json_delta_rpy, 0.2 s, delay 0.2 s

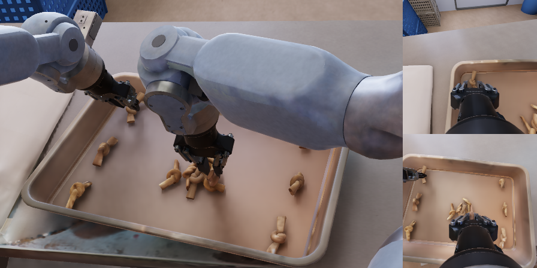R 591 -83 43, 26 -4 -97, -15 -99 0, 16. L 785 110 28, 48 -14 -86, -28 -96 0, 34. Camera 0 -198 705, 71 15 -69, 11 -99 -11

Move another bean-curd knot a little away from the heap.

{"right": {"position": {"x": -30.8, "y": 0.7, "z": 18.1}, "rotation": {"roll": -1.1, "pitch": -5.4, "yaw": -1.8}, "grip": 0.13}, "left": {"position": {"x": -18.2, "y": 6.9, "z": 34.6}, "rotation": {"roll": 0.5, "pitch": 1.1, "yaw": -3.0}}}
